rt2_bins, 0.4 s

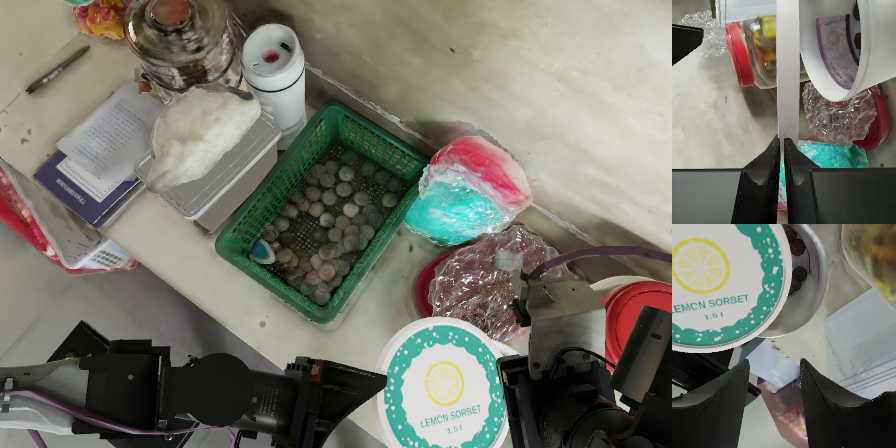R 255 -178 240, 23 19 -95, 71 -71 3, 37. L 197 -36 188, 39 -86 -32, -12 30 -95, 2. Camera 169 -12 795, 24 18 -95, 57 -82 -1

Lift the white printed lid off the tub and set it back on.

0 128 128 128 128 128 128 144 139 103 98 103 117 128 255
